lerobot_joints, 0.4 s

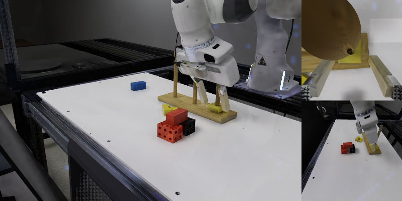R joints -19 19 27 -129 -4 123 -123, 419 74 53, -41 1 -91, 2 100 1, 71. Camera 1068 589 352, -58 -74 -34, -79 62 0
{"j1.pos": -19.2, "j2.pos": 19.2, "j3.pos": 27.4, "j4.pos": -129.1, "j5.pos": -4.3, "j6.pos": 122.9, "j7.pos": -122.8, "grip.pos": 91}

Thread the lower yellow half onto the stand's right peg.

{"j1.pos": -22.2, "j2.pos": 21.8, "j3.pos": 24.5, "j4.pos": -118.2, "j5.pos": -1.0, "j6.pos": 114.8, "j7.pos": -118.1, "grip.pos": 93}
